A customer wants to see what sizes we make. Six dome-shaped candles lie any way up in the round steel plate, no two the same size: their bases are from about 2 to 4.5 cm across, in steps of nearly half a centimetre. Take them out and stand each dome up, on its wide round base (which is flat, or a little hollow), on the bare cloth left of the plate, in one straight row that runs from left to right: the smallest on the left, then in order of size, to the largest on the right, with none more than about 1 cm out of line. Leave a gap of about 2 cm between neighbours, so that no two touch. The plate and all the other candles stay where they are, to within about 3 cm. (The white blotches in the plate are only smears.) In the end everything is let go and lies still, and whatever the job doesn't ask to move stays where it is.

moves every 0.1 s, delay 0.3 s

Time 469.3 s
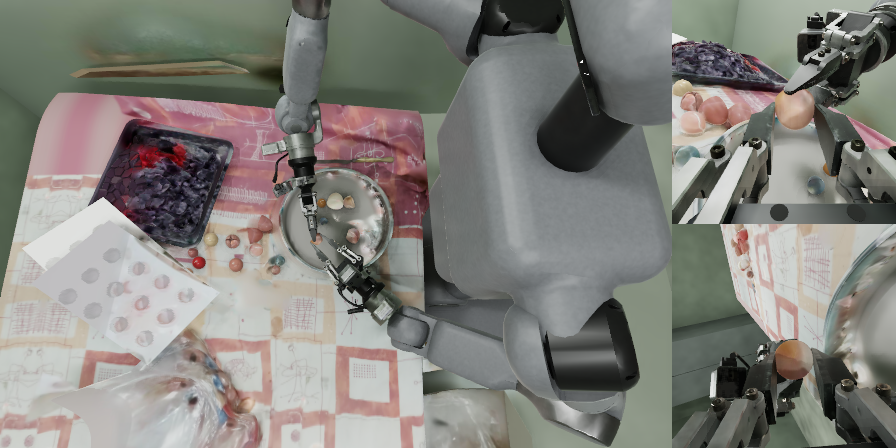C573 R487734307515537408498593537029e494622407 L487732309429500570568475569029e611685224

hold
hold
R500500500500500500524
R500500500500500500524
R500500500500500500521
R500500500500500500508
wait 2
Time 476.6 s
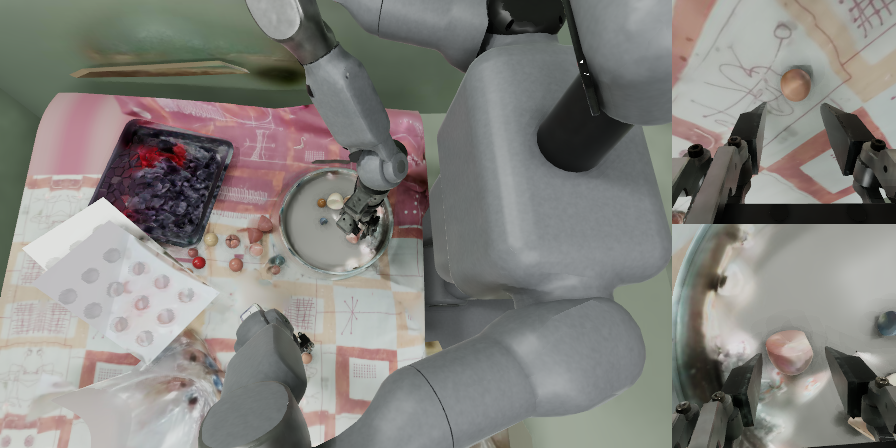C573 R511757318485597480419499558051e480618380 L480751239514598486573499569042e485594220

R501504498 L501490499
R500503498 L502492501
R501502498 L502494500
R501502498 L502494500e500492509
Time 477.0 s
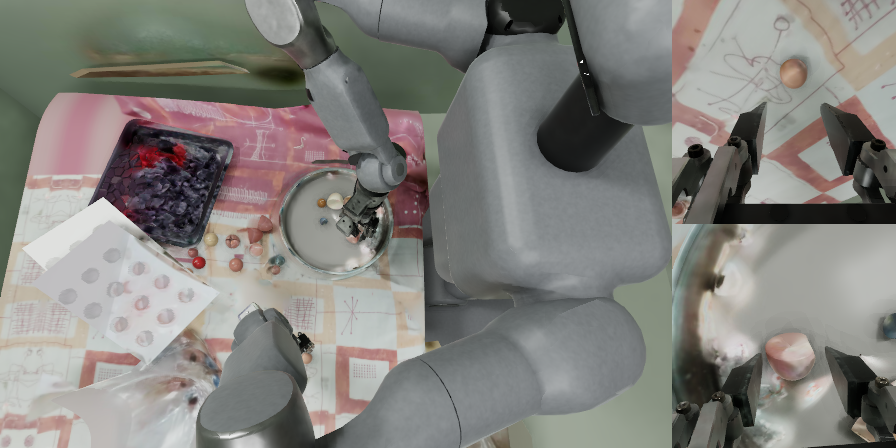C573 R511759318485597480419499558051e480620379 L480746239514598486573499569042e486588223

R501502498 L501494500e500491510
R500502498 L500493500
R501502498 L501496500
R501501498 L502498500
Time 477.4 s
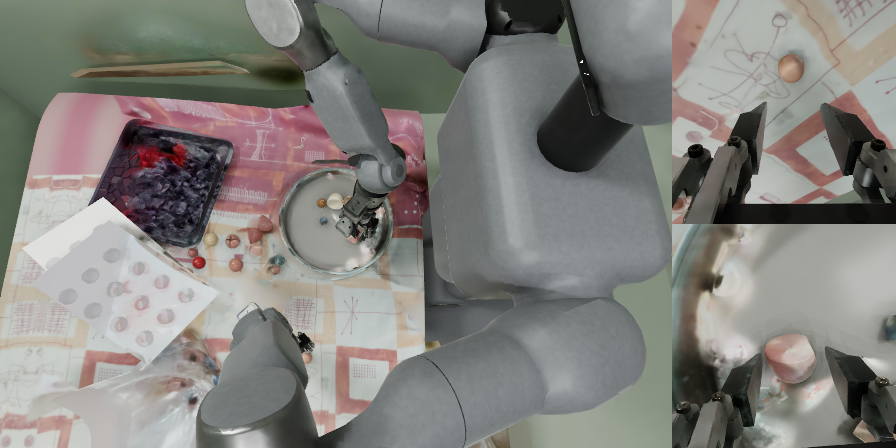C573 R511760318485597480419499558051e480620379 L480743239515598486573499569042e487585224

R501500498 L502500500
R501500498
R501500498
hold
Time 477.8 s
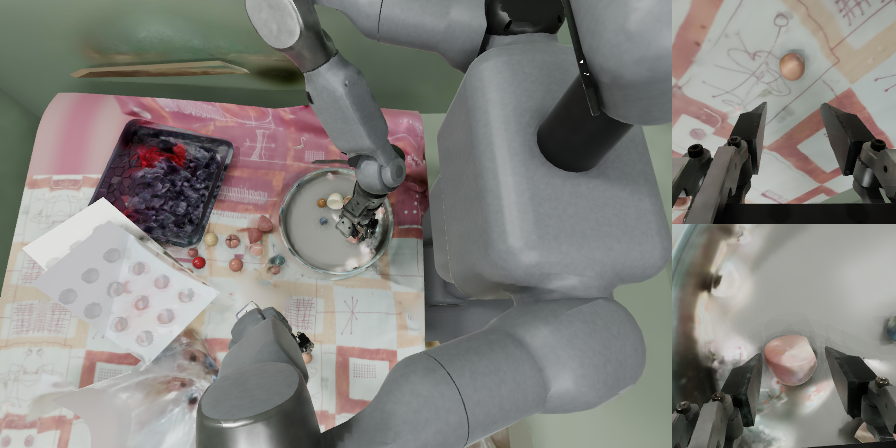C573 R511761317485597480419499558051e480621379 L480742239514598486573499569042e487583224

hold
R501500499500500500460 L502499505506496502533
R501500499500500500460 L503499510513493504533
R500500500500500500460 L504498509516491505524
R500500500500501500463 L505498510516490505508
R501485502499505498463 L505498510514491505500
R502470504497509497463 L505498510512493504500
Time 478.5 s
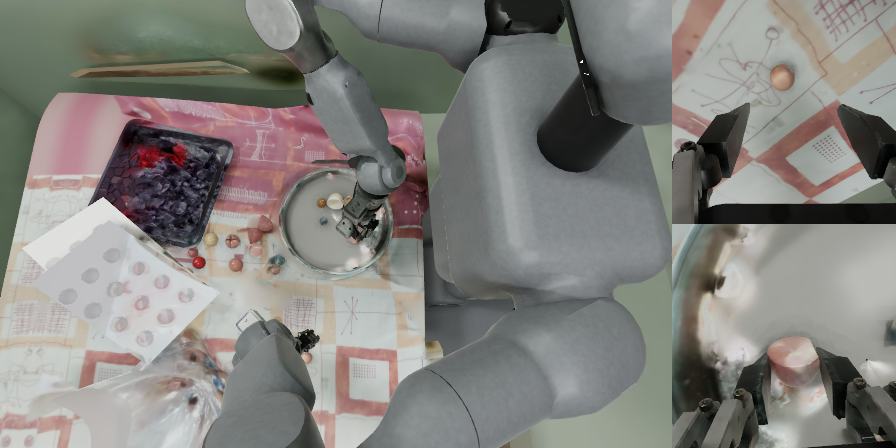C573 R511761317485597480419500558038e480620379 L480742242511599499568494573070e491583217

R500466503496510497490 L505498509510495503500
R497475501495513496490 L505498513512493504500
R493482498494516495490 L506498518515491505500
R489488497494518495490 L509497522516491505500
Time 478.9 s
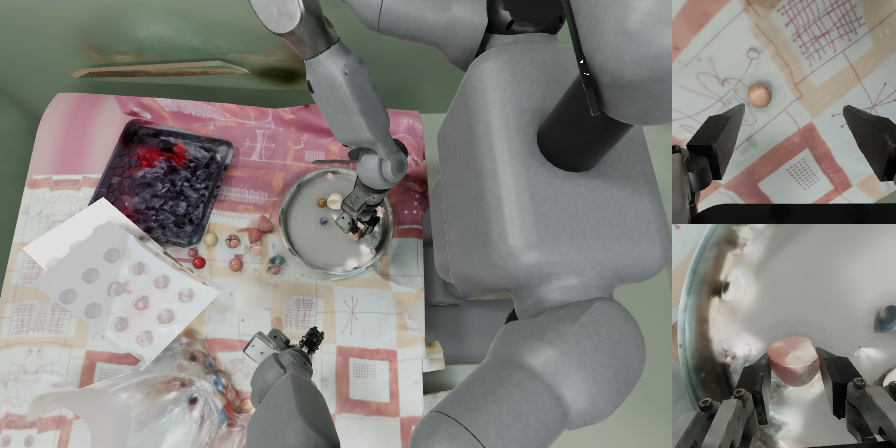C573 R512754318487597479424503564038e481617384 L482741246503598519560483578074e498584202

R485490495493519495490 L511497525516491505500e524521465
R482490494493518494490 L512496528517491505500e524525467
R479489494494518495490 L512496531517490505500
R475487493494518495490 L512495533516491504500
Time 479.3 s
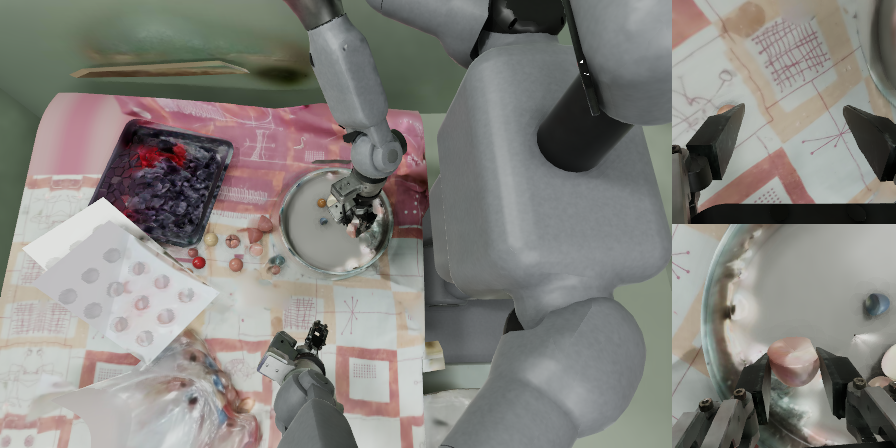C573 R510748317489596474441515579038e486612395 L483740253491592539552471580074e505588191

R475487492493518495490 L513495534516491504500
R473487492494519496490 L512495535516491505500e515537482
R474486492494519495490 L514496535516491505500e514540485
R477487491493518495490 L512495534517491505500
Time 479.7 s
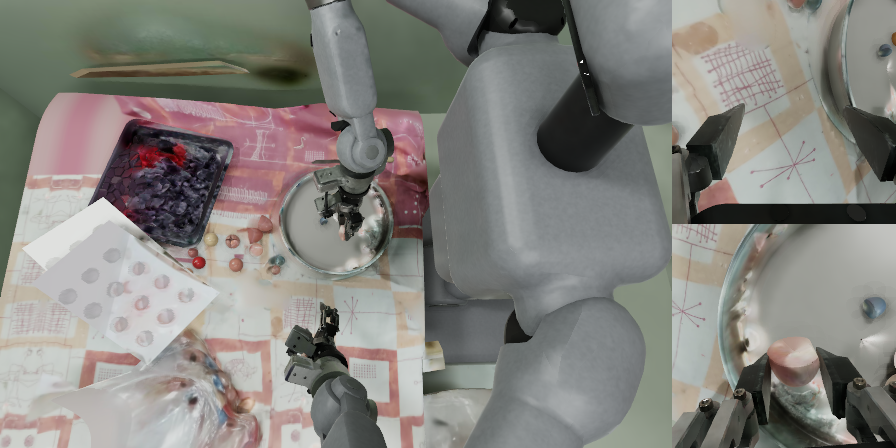C573 R504744314491594468465527590038e492612404 L487738265478579557544456578074e513599180

R478489493493518495490 L512496533516491504500
R483491494494518494490 L511497530516491504500
R484492495494518494490 L510497529516491505500e519552494
R487493496494518495490e517515517 L509499524516491505500e525554494
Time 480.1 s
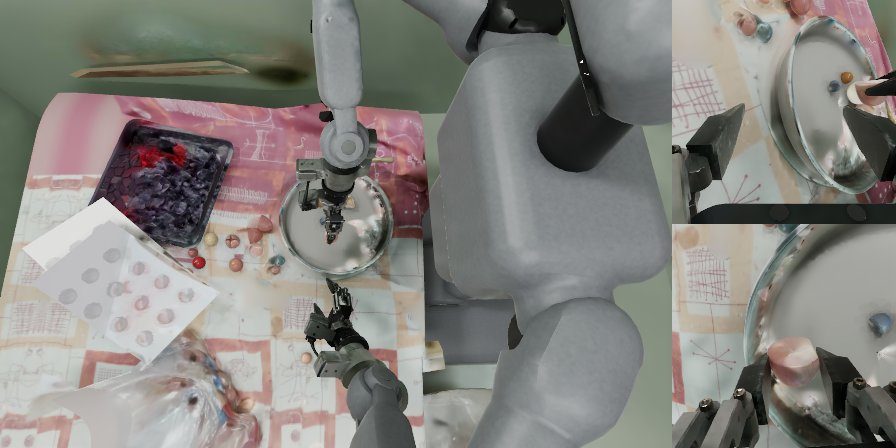C573 R495739311489592462493537593038e497612411 L491735279463561570539442571074e518615175

R490495498494518495490e519518518 L506499520516490505500
R494496498493518494490 L505500517516490505500
R494496497493518494490 L505500515516491505500e563557494
R496498499496511496490 L499501510515489505500
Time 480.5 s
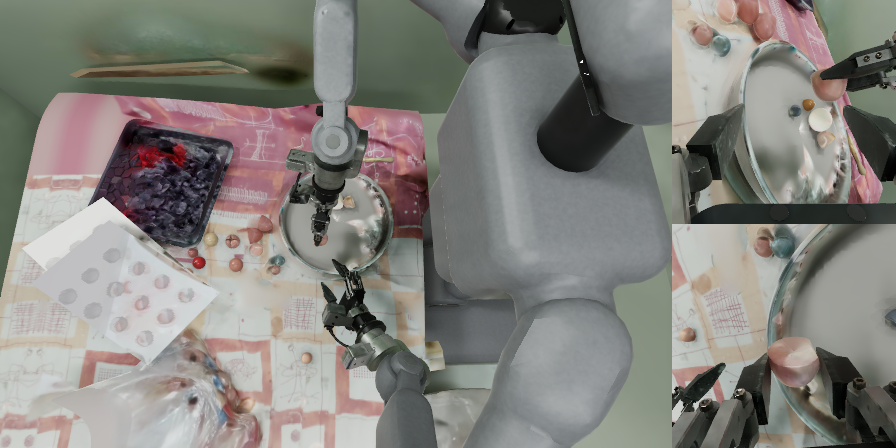C573 R489736309486590458520544588038e502616416 L494733290449540576535429561074e525635174

R499499500499503499490 L496503511515489504500
L490502516513491504500
Re504505503 L485503515510492503500e532538520
Re505505503 L484501512507494503500e524529518
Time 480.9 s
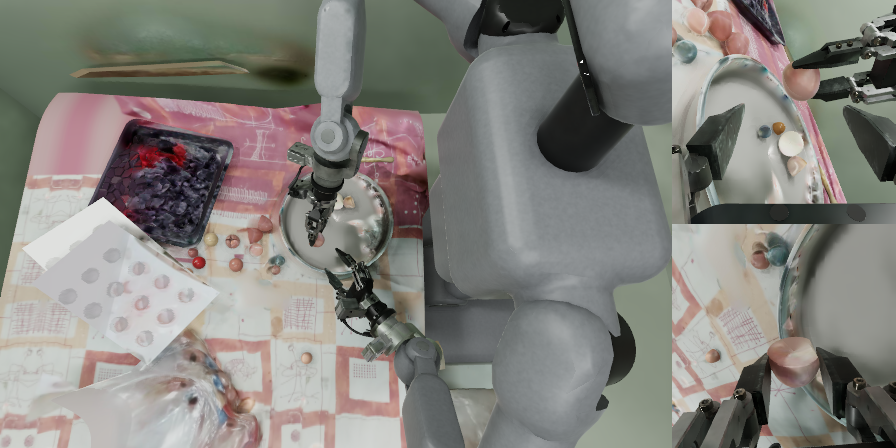C573 R487735308484588454539548579038e506620420 L496732298438517576535419547074e543656175

L488503509504496502500
L489502507502498501500
L490501506502498501500
L492500505e518510507
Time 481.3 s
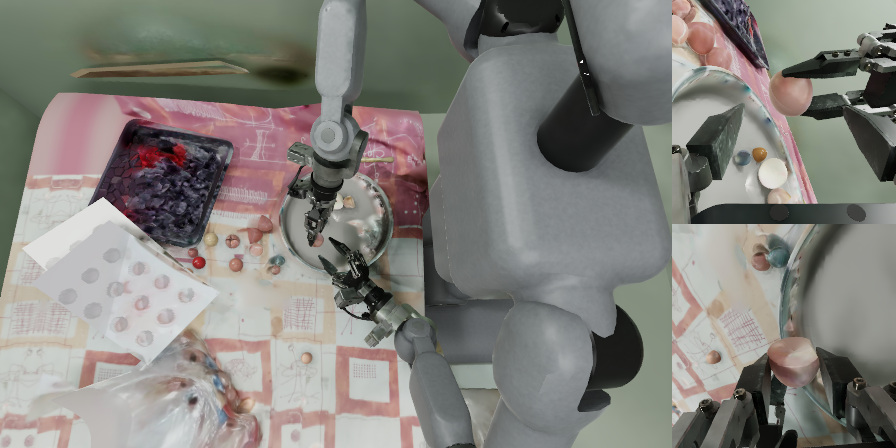C573 R487735308484588455539548579038e507622421 L492732304431504572535414538074e556670182

L493500504e524510506
L493501501
L493501502501498500500
L494500504e514508508
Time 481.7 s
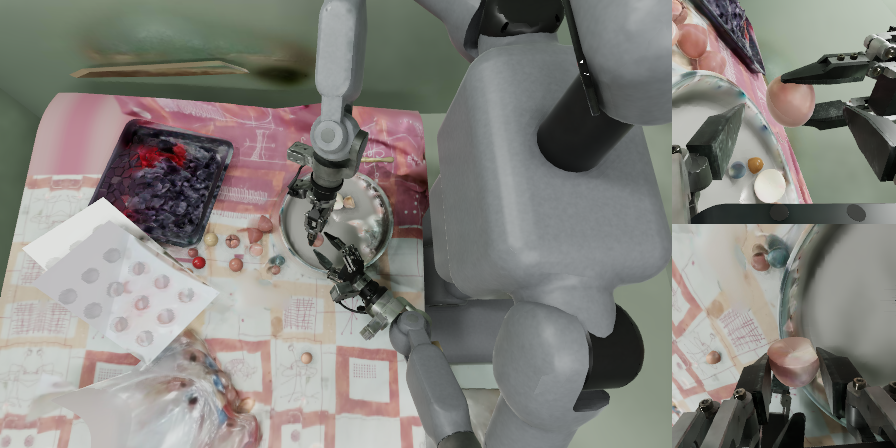C573 R487735308484588455539548579038e507622421 L489732307430501571535414536074e559674185

L495500503e519508508
L495501499
L497501498
hold
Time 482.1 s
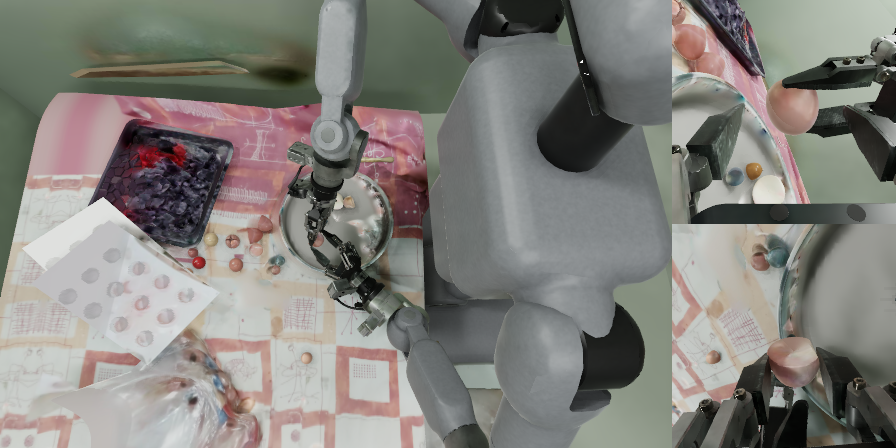C573 R487735308484588455539548579038e507622421 L487732309429500571535413536074e564677187

hold
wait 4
L501501500501500500460
L502501501501500500460
L501501501500500500460
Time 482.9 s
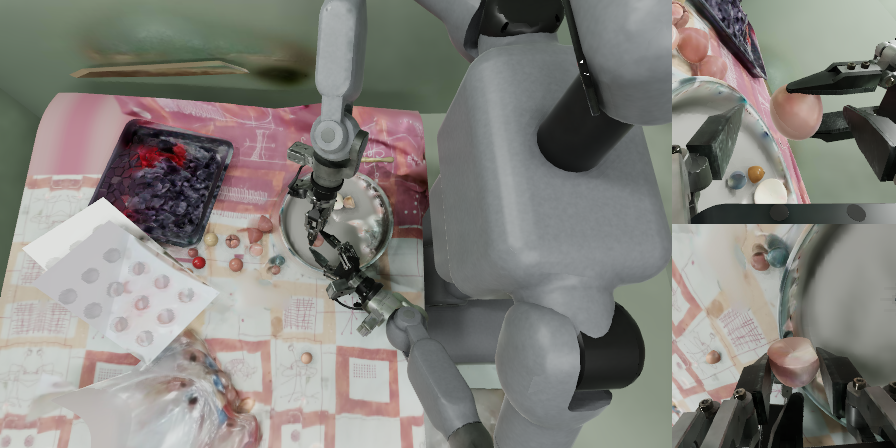C573 R487735308484588455539548579038e507622421 L486732309428501570535413536074e566678188

L500500500500500500460e510502502
L500500499500500500462e510502502
L500500499500499500462
L500500499500499500462
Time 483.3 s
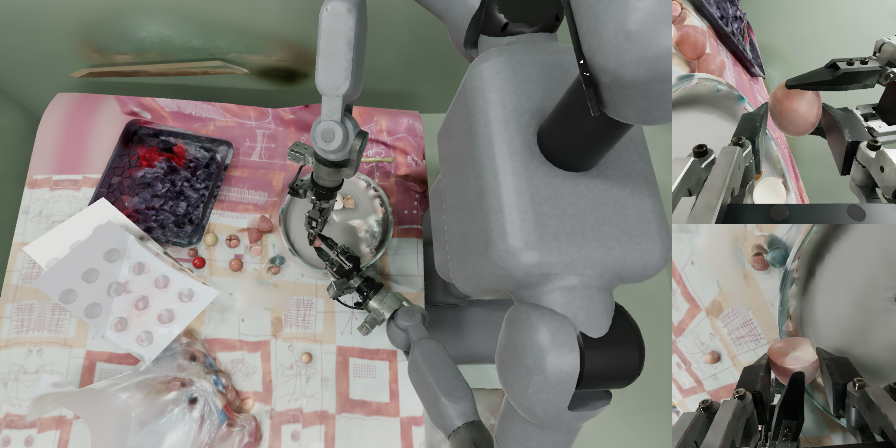C573 R487735308484588455539548579038e507622421 L487732309429500570535413535039e567678189

hold
hold
hold
R500500500500500500526
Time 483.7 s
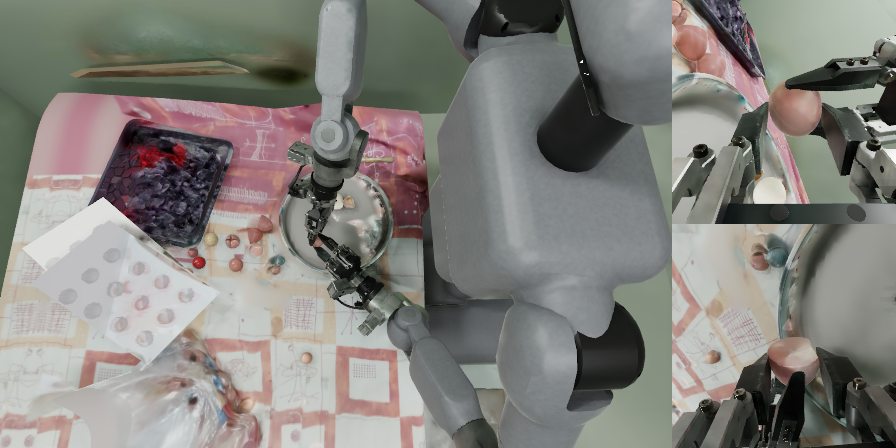C573 R487735308484588455539548579038e507622421 L487732309428500570535413536039e569679189

R500500500500500500526
R500500500500500500523
R500500500500500500509
hold
hold
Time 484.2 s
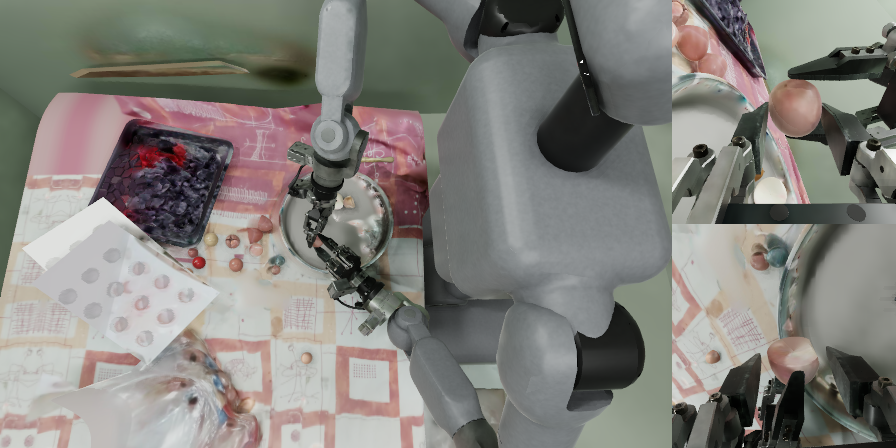C573 R487735308484588455539548579057e507622421 L487732309428500570535413536039e569679189

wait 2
R502487507500494502500
R505475514500489503500
R502477515501492503500
R499487511501490504500 L504501495496501496490e515493494
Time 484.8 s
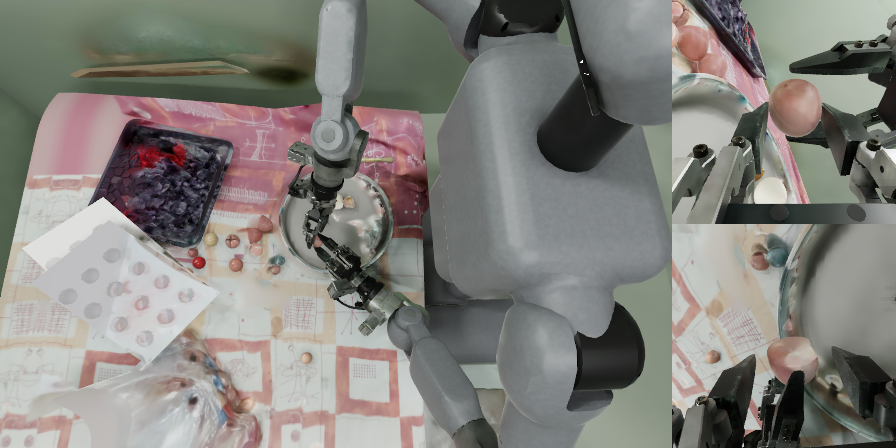C573 R488734308484587454537548579061e508621421 L487732309428500570535413536039e570679189

R501493508501484505500 L508502490493502492490e518484485
R499497508501483506500 L507499487492501490490
R497500507501483506500 L504497490492501491490
R498503506501483506500 L502496494493502491490
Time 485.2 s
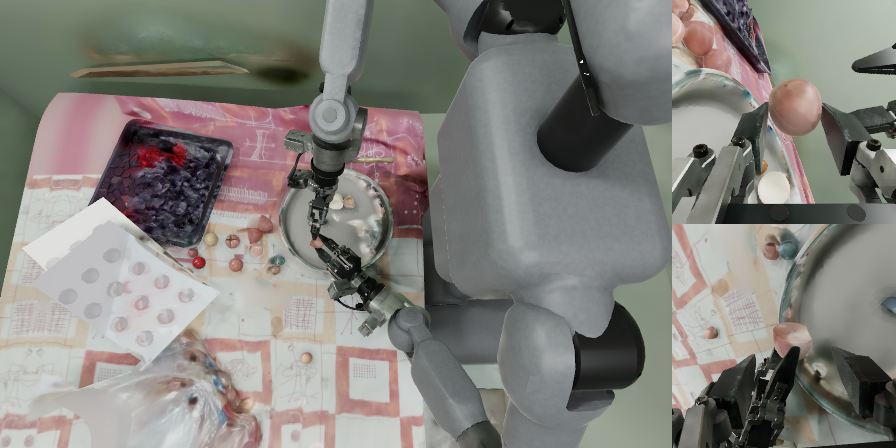C573 R489727312489587452520549585061e513615426 L488734308429506570531413539039e572677188

R497504506501483506500 L500498495493502491490
R499506506501483505500 L498498494492502491490e498487490
R498507506502483506500 L497499493492502491490e498488491
R498508506502483506500 L495499491493501492490
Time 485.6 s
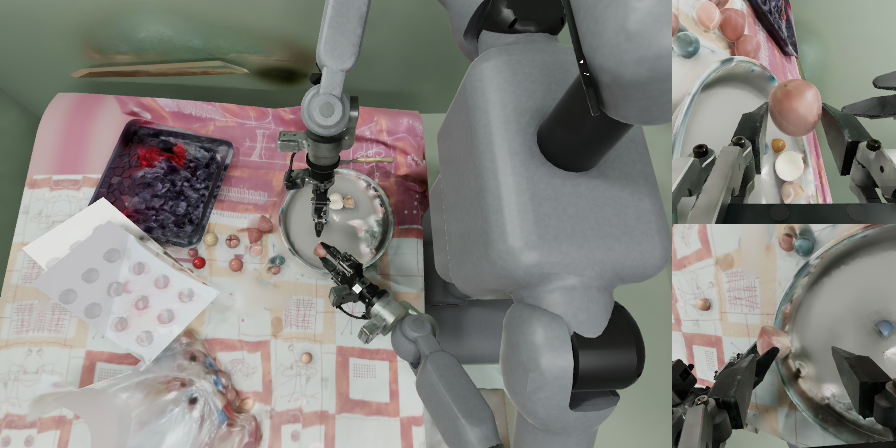C573 R489727314494586450493549587061e514612427 L490735303433525569519415549039e573669181

R499507506501482505500 L496501491492502491490
R499508508501482505500 L495501489492502491490
R498509508501483506500 L493499488492502492490
R499510508502483506500 L493502486492502492490
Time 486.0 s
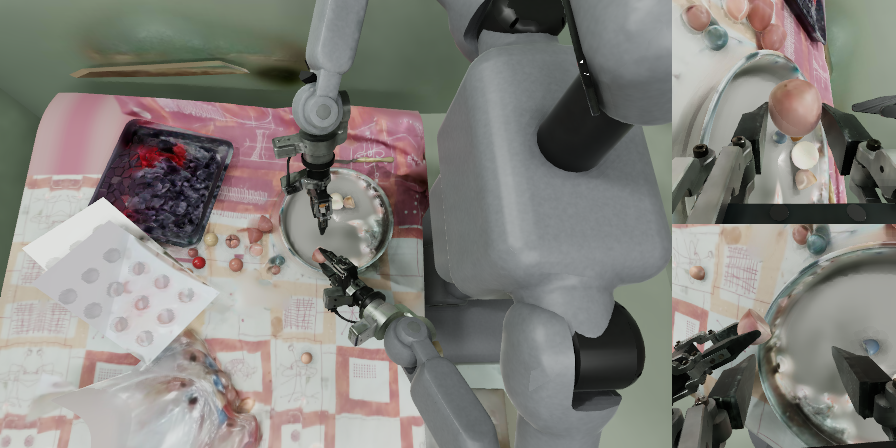C573 R490729316499587450467547582061e513611426 L489737299439543567508420559039e571664177

R499511509502483505500 L492502486492501492490
R499511509501482505500e485488487 L492503484491501491490
R498511510501482506500e483485485 L492502484492502491490
R498512511502482506500 L491503482492502492490
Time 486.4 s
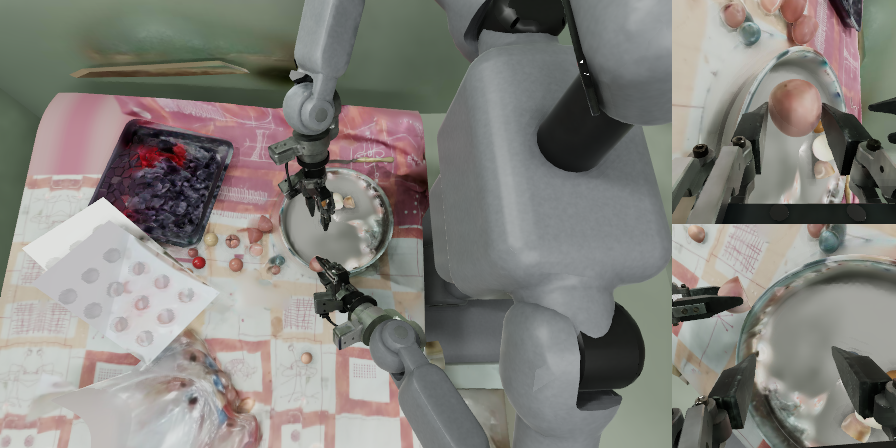C573 R490732318505587452442542570061e510610424 L488739294448559562498427568039e567660174

R498512511502483506500 L491505481491502492490
R498512510502483506500 L491505482491502491490
R499511509502483505500e484489483 L490504482491501492490e490506504
R499510509501482505500e483488481 L490504483492501492490e490508506
